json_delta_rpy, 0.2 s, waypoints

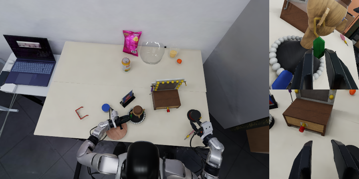R 243 -297 174, 80 43 -42, 48 -88 1, 27. L 261 80 75, 41 -91 -4, -79 -38 47, 15. Camera 56 42 1001, 40 2 -92, 7 -100 1

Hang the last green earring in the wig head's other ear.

{"right": {"position": {"x": 0.1, "y": -0.1, "z": 0.3}}, "left": {"position": {"x": 4.0, "y": 0.9, "z": -4.4}, "rotation": {"roll": 0.9, "pitch": -8.2, "yaw": -2.5}, "grip": 0.00}}
